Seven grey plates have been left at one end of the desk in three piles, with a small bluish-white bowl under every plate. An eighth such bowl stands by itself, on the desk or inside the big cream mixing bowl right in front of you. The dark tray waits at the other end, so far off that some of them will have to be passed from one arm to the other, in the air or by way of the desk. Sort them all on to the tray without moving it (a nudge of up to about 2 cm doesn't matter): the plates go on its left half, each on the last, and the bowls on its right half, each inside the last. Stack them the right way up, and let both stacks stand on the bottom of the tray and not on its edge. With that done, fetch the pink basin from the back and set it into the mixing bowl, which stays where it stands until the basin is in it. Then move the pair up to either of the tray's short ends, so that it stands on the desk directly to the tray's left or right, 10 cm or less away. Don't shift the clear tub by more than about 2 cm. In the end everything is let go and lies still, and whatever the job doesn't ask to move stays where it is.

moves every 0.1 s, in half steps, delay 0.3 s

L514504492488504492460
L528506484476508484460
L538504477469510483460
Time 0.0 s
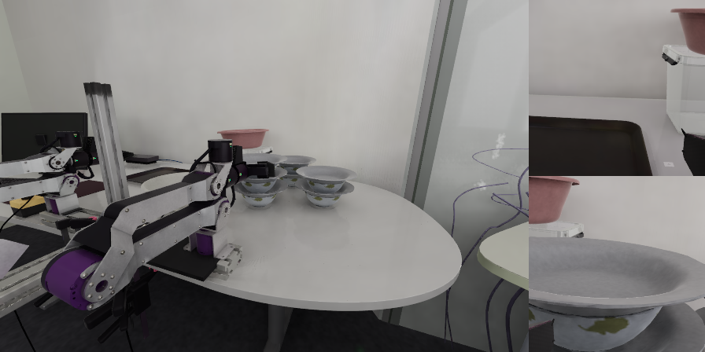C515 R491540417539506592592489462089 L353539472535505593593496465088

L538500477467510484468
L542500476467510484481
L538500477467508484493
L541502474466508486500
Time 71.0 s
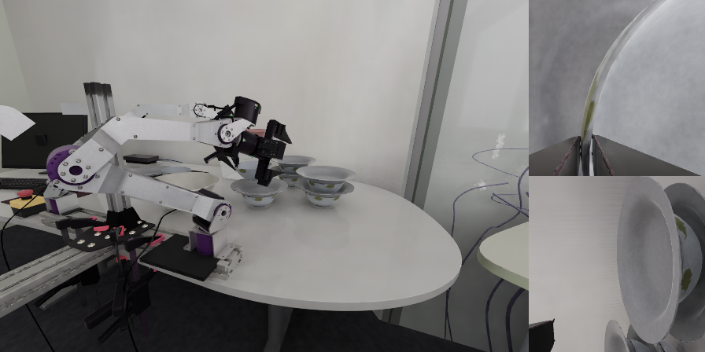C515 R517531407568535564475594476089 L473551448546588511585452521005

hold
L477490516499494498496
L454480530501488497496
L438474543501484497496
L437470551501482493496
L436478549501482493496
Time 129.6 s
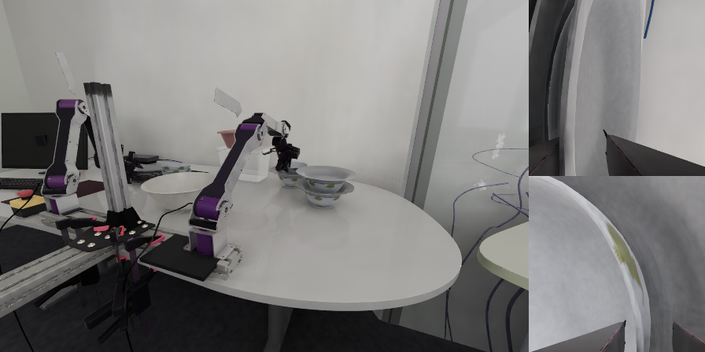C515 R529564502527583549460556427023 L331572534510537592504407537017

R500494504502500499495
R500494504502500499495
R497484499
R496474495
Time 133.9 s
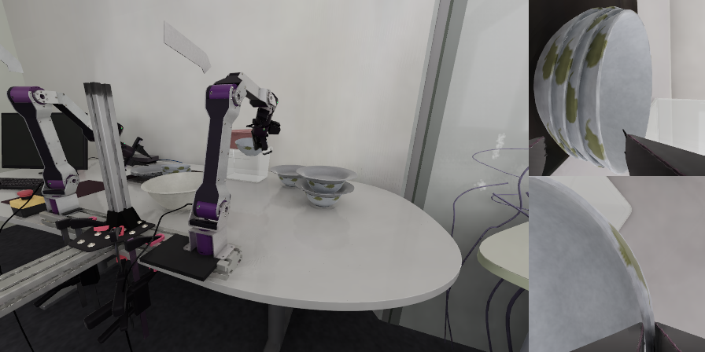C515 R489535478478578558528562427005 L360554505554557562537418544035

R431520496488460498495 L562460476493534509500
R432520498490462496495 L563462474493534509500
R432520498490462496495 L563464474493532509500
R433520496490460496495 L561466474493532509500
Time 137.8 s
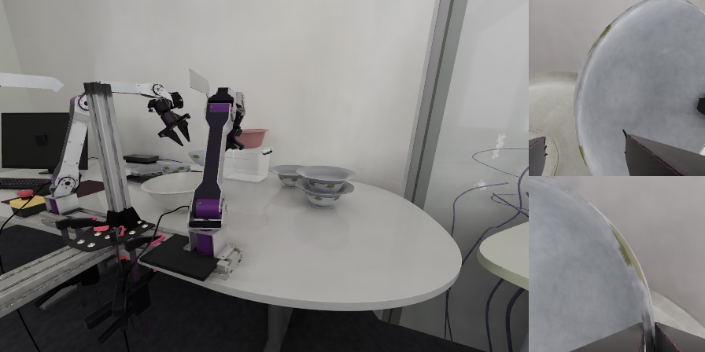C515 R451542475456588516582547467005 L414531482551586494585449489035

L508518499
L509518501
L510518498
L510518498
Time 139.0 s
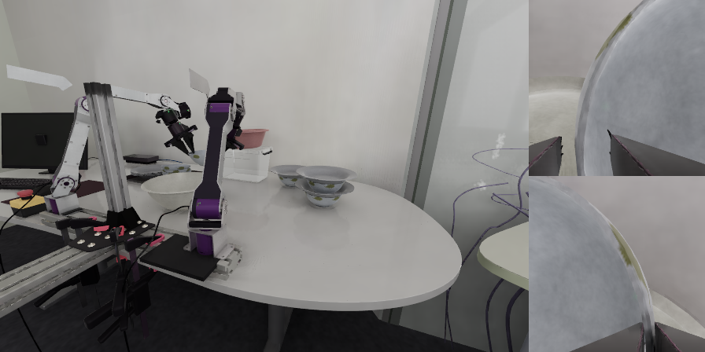C515 R451542475456588516582547466005 L419542481548587493587451489013

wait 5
R500500500502500499525
R500500500502500499525
R500500500500500500518
R502506499 L500494500
R502506499 L500492500
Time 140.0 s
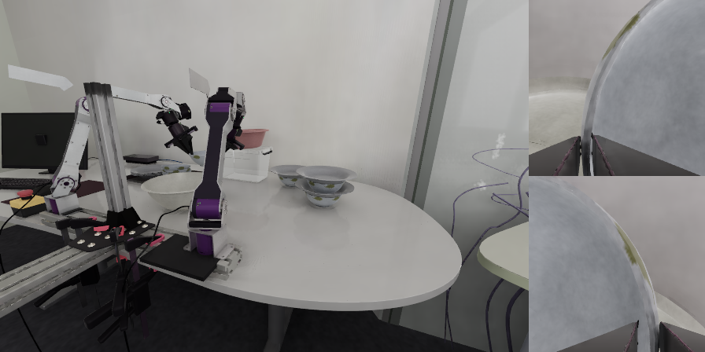C515 R451542474456588516582547466011 L419542481548588493587452490005

R502506499 L499494498
R502504499 L500496500
R502504499
hold
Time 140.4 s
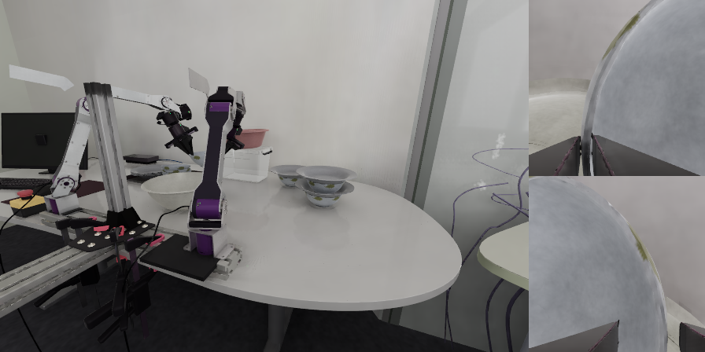C515 R451541475456588518582548467029 L420543481548588493587452490005

R513476495
R526450489
R538444497505512502500 L478502516500484500496
R543452504507522506500 L458506533501466497496
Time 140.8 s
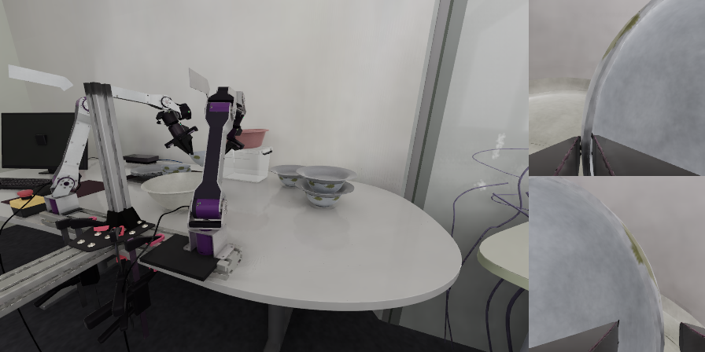C515 R451541474456588516582547467029 L420543481548588493587452489005

R538474503506532510500 L441504545501458497496
R535488507509536511500 L433502548502458499496
R532498504508536510500 L436500544504458498496
R532500504508536510500 L436502544503458497496
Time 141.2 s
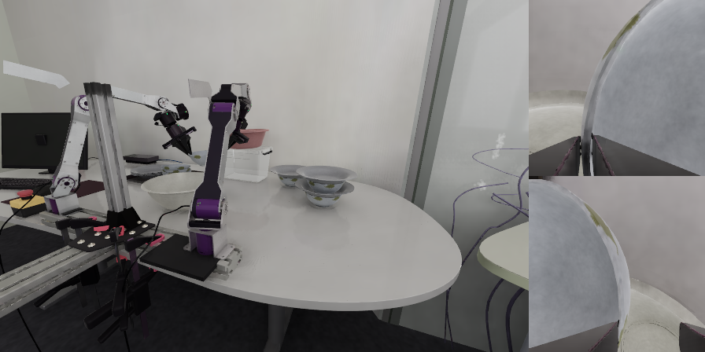C515 R456534473456588519579548462029 L417543483549587497587450498005

R530502505510536509510 L436502544503458497496
R530502505510536509510 L434502545502458499496
R529504503510536509506 L434504545504458498496
R530506505512538508500 L435504547504458498496
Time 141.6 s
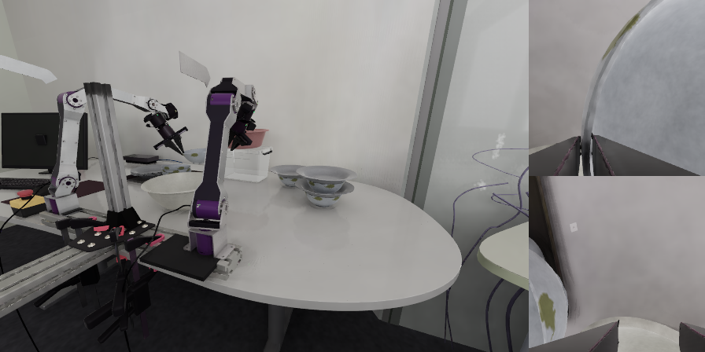C515 R463534476457582537561557445031 L405544493550586514582448526005

R532508504511538506500 L434506545504458498496
R529510503510536504500 L434508545504458498496
R530510505512536503500 L434512545504458500496
R529510507512536503500 L432514546504458500496
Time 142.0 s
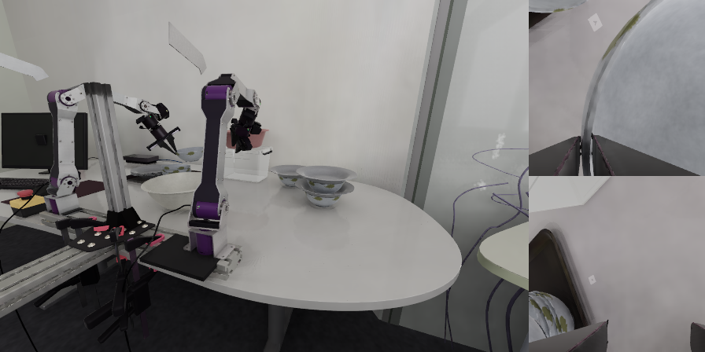C515 R468535478463577553541564435039 L394544501545585528570447547005

R531510507512536503500 L434520545504460500496
R529510507514536503500 L434526545504458500496
R526512506513536501500 L444544537504466500496
R525512507513536501500 L453560528503474501496
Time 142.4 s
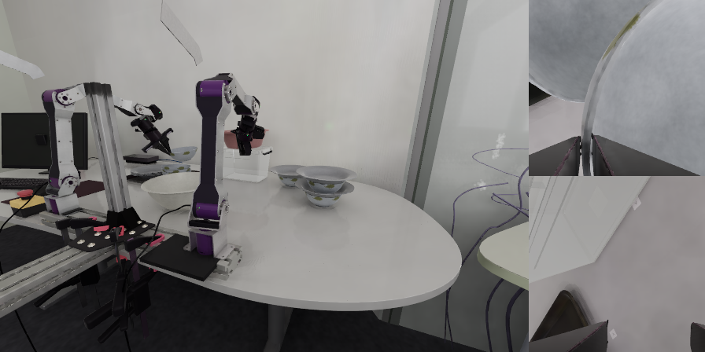C515 R473538480475572565524569432039 L384546508538584539556445562005

R521512509513534501500 L471578512499484503496
R524514510513534501500 L483584505497492503496
R524514510513536499500 L491556499499496503524
R522516510513536499500 L491526499499496503524
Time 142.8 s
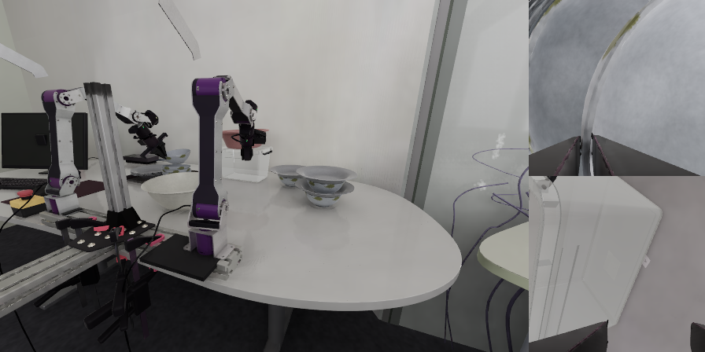C515 R480540482493566575505576435039 L375552516530582550540442571005

R521518513512534497500 L491510499499498503517
R523522512512534497500 L489516494495498504500
R523524514510534498500 L489518494495498504500
R523526514509534496500 L489518494493496505500
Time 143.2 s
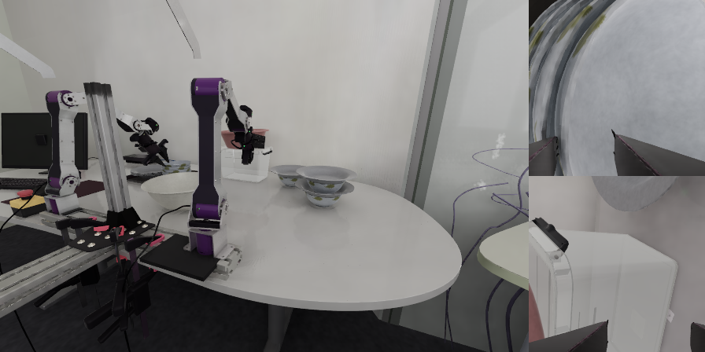C515 R487542484517557580488582444039 L374560517529580552538440570026

R525524518511534495500 L489516494495498504500
R525526518511534495500 L490516496495498504500
R526528520510534494500 L491514495494498502500
R526526521510534494500 L493512494
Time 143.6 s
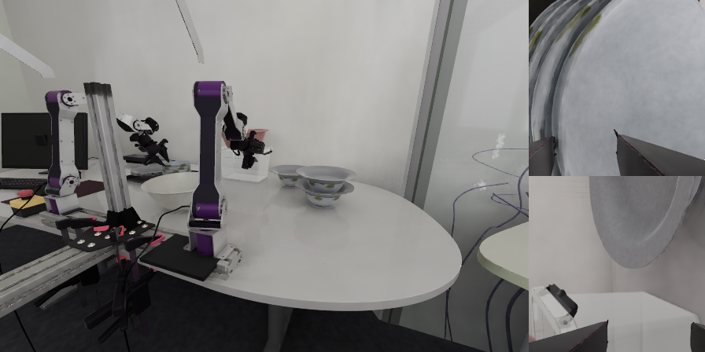C515 R493546487539550578478587455039 L374560517529580552538440570027

R527528523510532494500 L498508494
R525526524508530492500 L500506496
R517522521505522496500 L504494505
R512516519506512498500 L505486507
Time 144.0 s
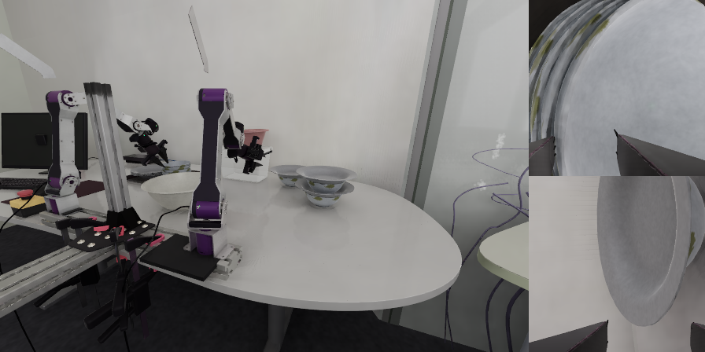C515 R499550489557543570473590467039 L373561517527581552538441572027

R513512514506510498500 L505488507
R514510512504510498500 L504492505
R514510512504508498500 L504492505
R513506510504508498500 L503494503
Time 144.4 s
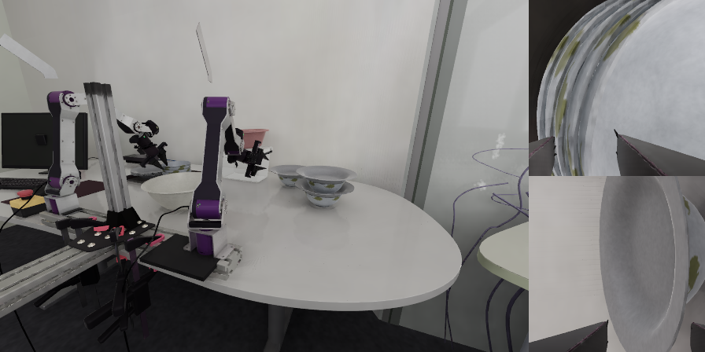C515 R503554492569538561472592474039 L372564516526583549539445574027

R514506507504510498500 L503496501
R514506507504510498500
R514506507502506499500
R509504505
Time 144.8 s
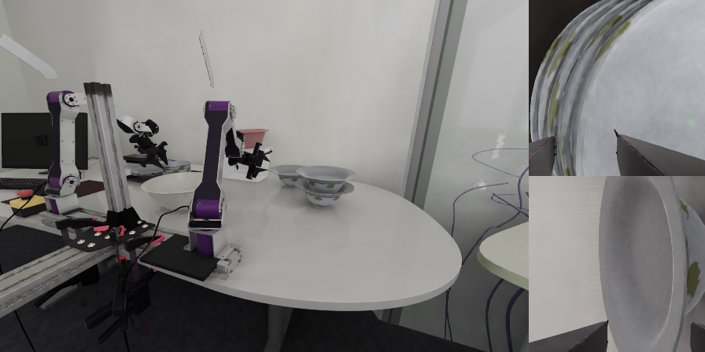C515 R505557494573536558472593477039 L372563516526583550538444573027

R507498501
R504496500
R504496500
R504496500
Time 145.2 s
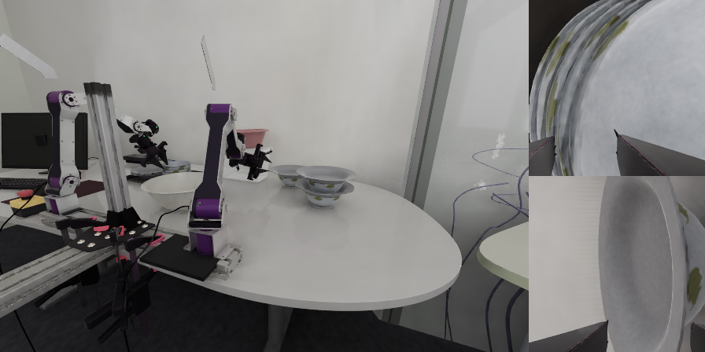C515 R507558495575536556472593478039 L372563516526582550538443573027

R504496500
R504498498
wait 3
R515518511503502497500
R530540524506502493500
R535552526
R533554523
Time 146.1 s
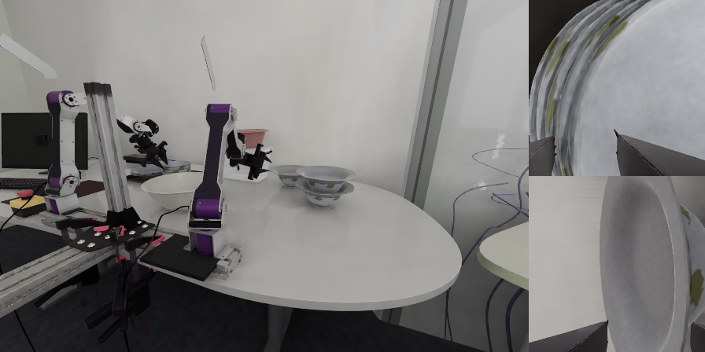C515 R508557496575535556472594480039 L372563516526582550538443573027

R526536521
R522522521
R516514517500498500483
R513512514500498500483
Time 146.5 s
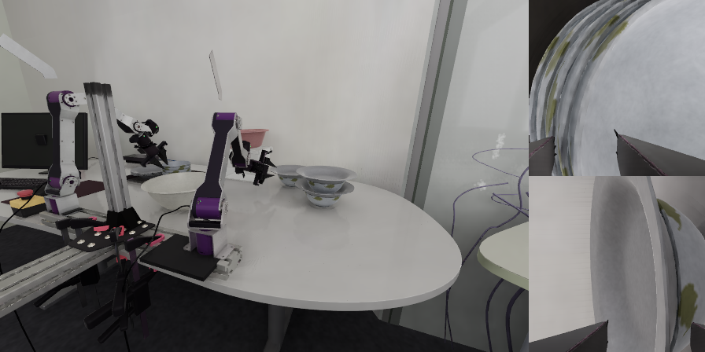C515 R514565500577532555474595482039 L372563516526582550538443573027

R506508508499498498468
R500504504499498498476
R497504503500498500490
hold
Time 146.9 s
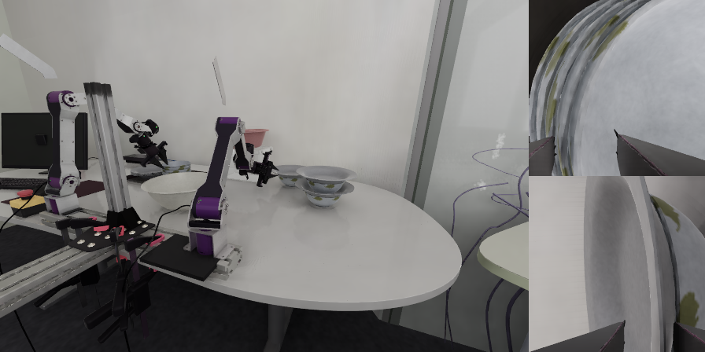C515 R517567502578531555474595482016 L372563516526582550538443573027

R497502503
R497500503
R497488503
R497476503
R496464502501498497497
R499450503
R499440503
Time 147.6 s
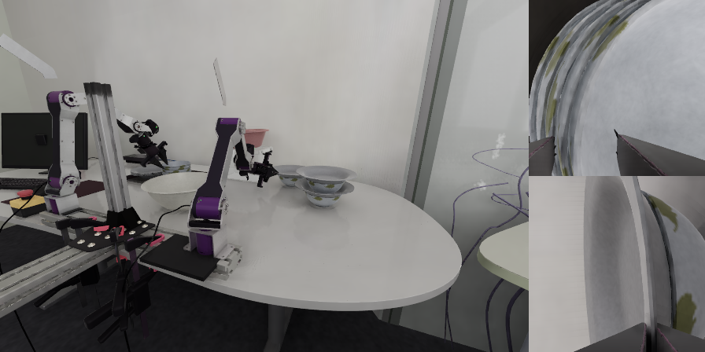C515 R518568502578531555475595482003 L372563516526582550538443573027

R499434503507500497497
R500448504507500497497
R500466504506500498497
R499480503
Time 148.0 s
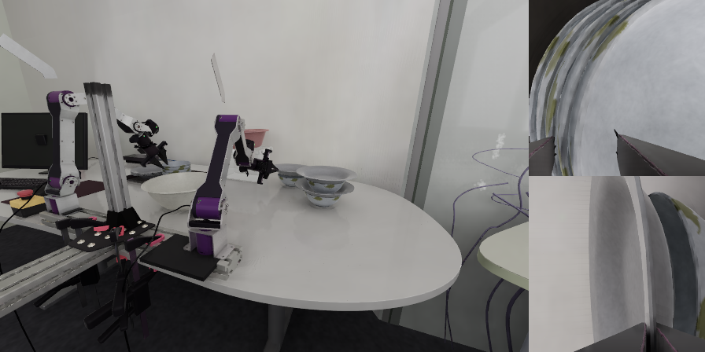C515 R517563502577532555475595479003 L372563516526582550538443573027

R499484503
R499484503
R499484503
R499486503
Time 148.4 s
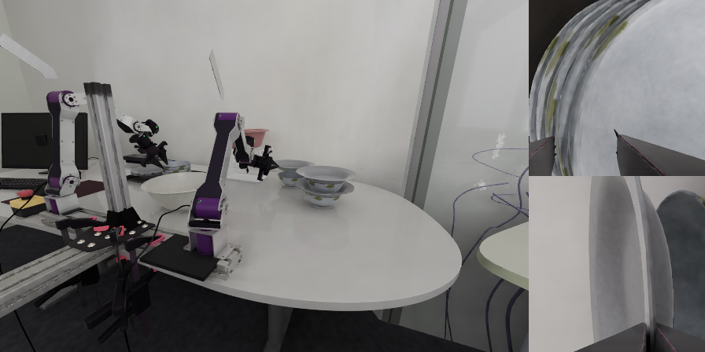C515 R517559502577531556476595481003 L372563516526582550538443573027

R498490501
R498494501
hold
hold
hold
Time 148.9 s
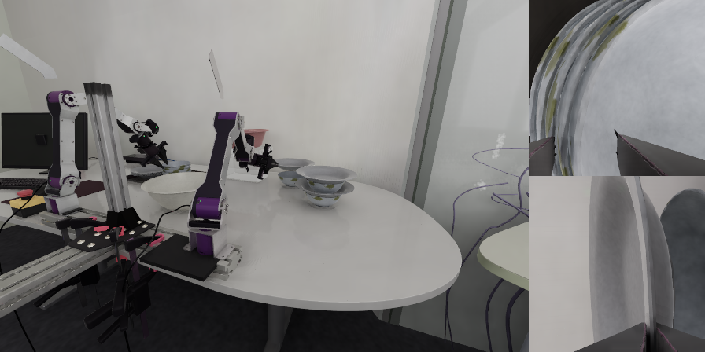C515 R518558503577530556476595482003 L372563516527582550538443573027

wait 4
R498478479502498499497 L492476486
R494458461503496497497 L484454472
R489444448505494496497 L480436463504504498500
R484444442507494497497 L481434460507508497500
R479452439506492498497 L483444459514516492513
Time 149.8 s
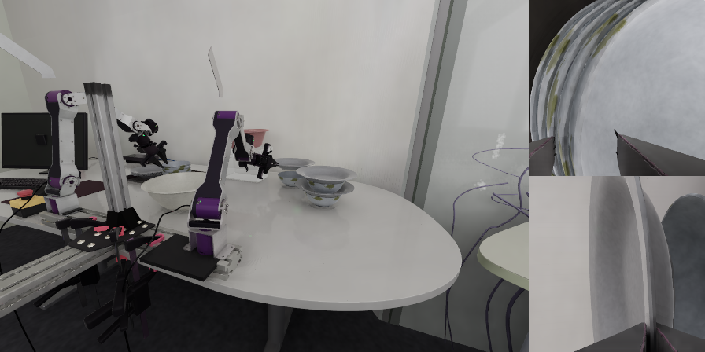C515 R517556500577529556477596481003 L372561515527582550538443573027

R474458439505490496497 L490452461519524488513
R470460439505488496497 L492464464519526488507
R465464439506488498497 L495468467521526487500
R456468442506486498497 L498472470518524486500
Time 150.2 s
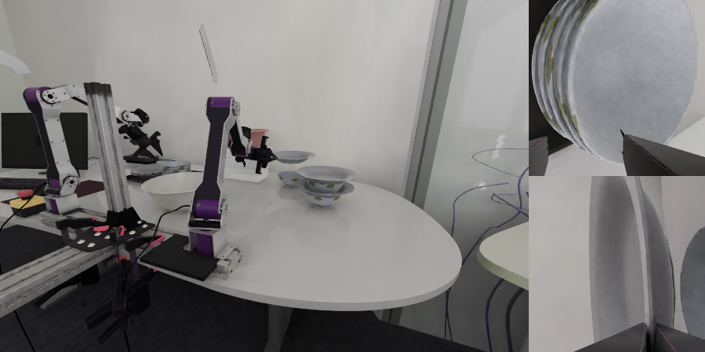C515 R514546490576525560481597484003 L371549507536578552543437565035

R449470446504484498497 L499476472517524484500
R439476454504480498497 L500478474516526482500
R435480458504480498497 L500480474515526483500
R430488467502480499497 L501482476513524484500
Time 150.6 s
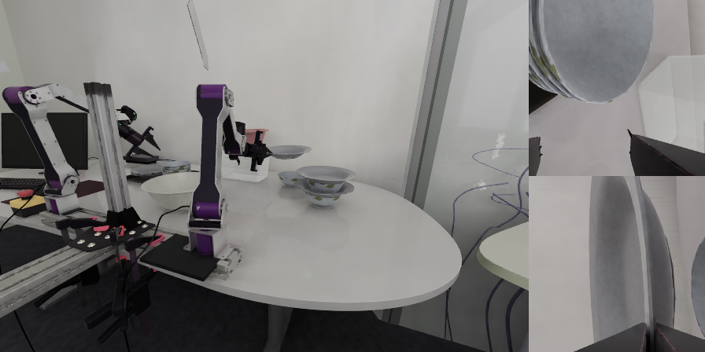C515 R508539479572522566485598485003 L372543501554566552547425546039

R425492471500478500497 L503482477512524482500
R422496479501476502497 L506484478511526480500
R421500481501476502497 L506486478511526480500
R420506486498476501497 L512494482509524481500
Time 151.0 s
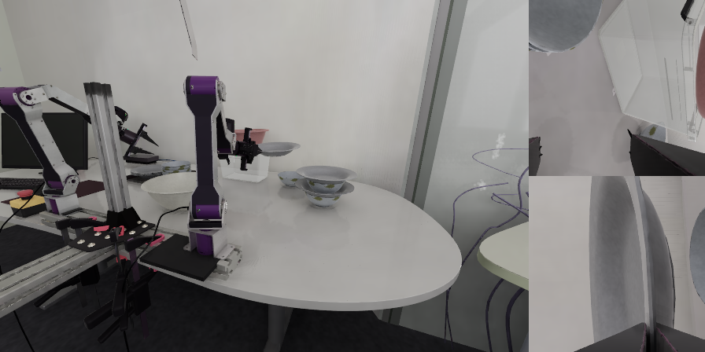C515 R495536471564520574488598484003 L374538495573552545544415528039

R420508490498476501497 L517502484507524480500
R420508495496474502497 L510508492502514488500
R419510497496474502497 L498512501
R419510499497474503497 L495506504
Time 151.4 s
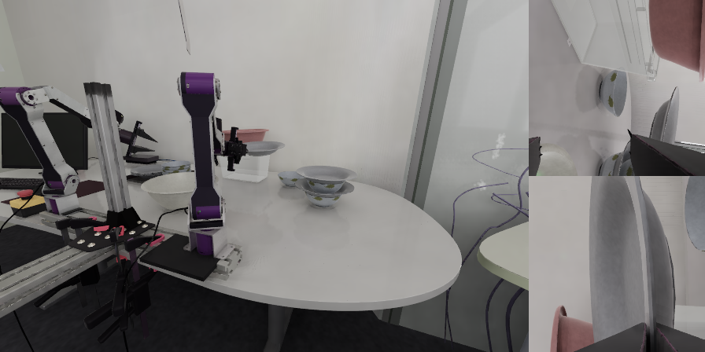C515 R481535468552520583490598483003 L378533490587536532534407512039

R418512502497472503497 L496502502
R419512504496472502497 L496502502
R421514507496472502497 L496502502
R421516514494472500497 L496502502
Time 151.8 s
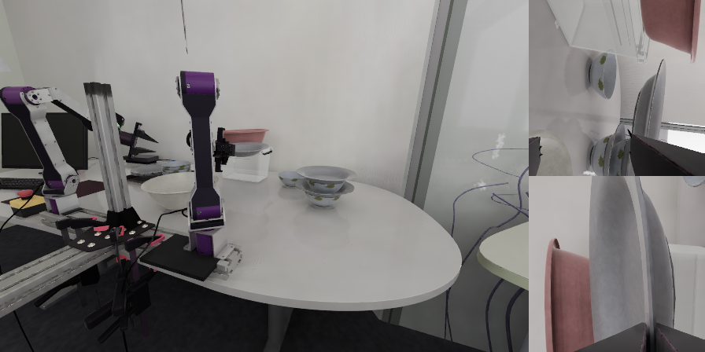C515 R465536468537522590492598479003 L378534489590534529532406510039

R421518518494470500497
R422520522496470500497
R426524525496472500497
R425526529496472502497
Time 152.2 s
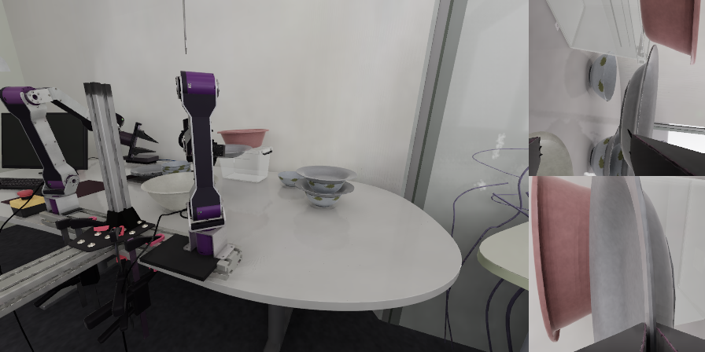C515 R451538470520525595495597476003 L378534489590534529532406510039

R427526533498472501497
R455518521498484501497
R461516516498486501497
R457514516498482501497
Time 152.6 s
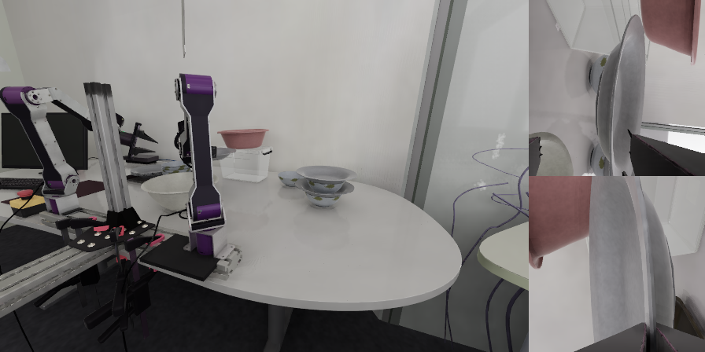C515 R436541474501527596500596473003 L378534489589534529532406510039

R452514516500480500497
R470510511500488500497
R474508505501492502497
R473504503501490502497
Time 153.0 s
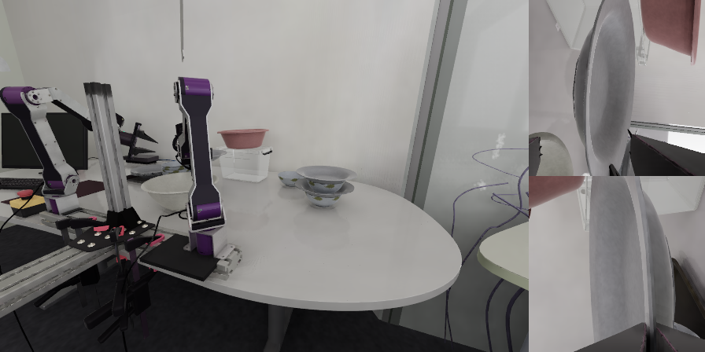C515 R429543477492528596503596472003 L378534489590534529532406510039

R470504502500488500497
R477502501500492500497
R478502500501492502497
R478504500498492501497
